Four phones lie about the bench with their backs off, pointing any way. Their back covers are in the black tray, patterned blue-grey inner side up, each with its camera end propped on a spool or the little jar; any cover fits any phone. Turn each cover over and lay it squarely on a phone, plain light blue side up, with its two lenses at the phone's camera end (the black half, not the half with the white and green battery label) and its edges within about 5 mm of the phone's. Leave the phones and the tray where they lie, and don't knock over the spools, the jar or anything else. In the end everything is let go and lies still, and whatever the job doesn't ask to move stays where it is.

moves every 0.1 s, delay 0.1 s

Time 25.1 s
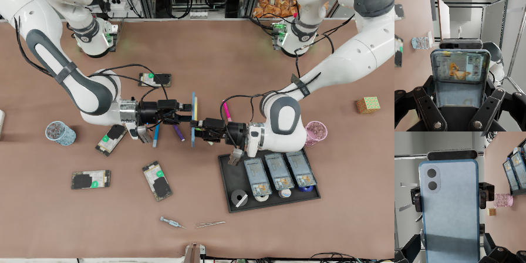C570 R497682332600503500497600500086e366617410 L489681319401499513501400499077e633641391

R503498498
R504498498
R505498497
R506498497
R506498497
R506499497
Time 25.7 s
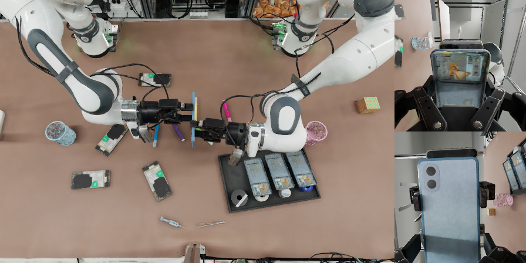C570 R498682333600503500497600500086e366617410 L490681319401499513501400499077e633641391

R503499496499500499466
R500499496499500498466
R499499495499500498466
R499500495499500499474
R499500495499500499474
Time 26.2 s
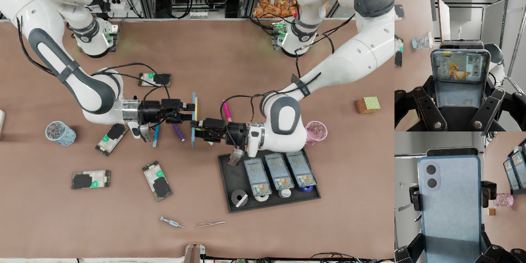C570 R499681333600503500497600499078e367617410 L490681319401499513501400499077e633641391

R499500495499500499474
R499500495
R499500495
R499500495
R499500496
R499500496
R499500496
R499500496 L501501501500500500514
R499500496 L501501501500500500507
R499500496 L501501501500500500507
R499500497 L501501502500500500505
R502501503 L511500499
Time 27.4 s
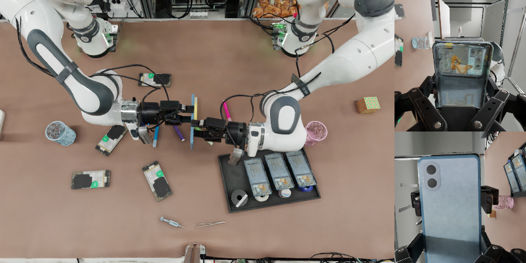C570 R498681330600503498497600499078e367617410 L490681320401499513501400499084e633641391

R504501508 L520499497
R495500509 L531504495499499493500
R485500508500498501490 L538508493498499486500
R474507503498498509490 L541514492498498479500
R464515499495498517490 L540518490498497475500
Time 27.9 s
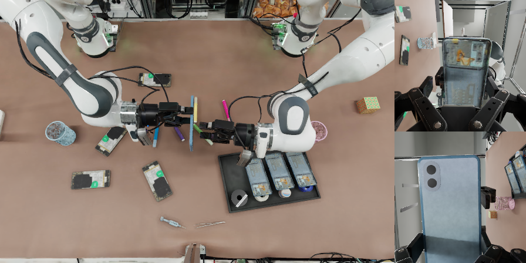C570 R497682330600502498498600498078e366618409 L498683318401504512496400499084e637639393

R461521495495499523490 L538521489498497473500
R461524493495500527490 L537523487498496472500
R464526492495500529490 L535524485498496472500
R466527491495500530490 L534525483498495472500
R469528489495500529490 L531524481498495472500
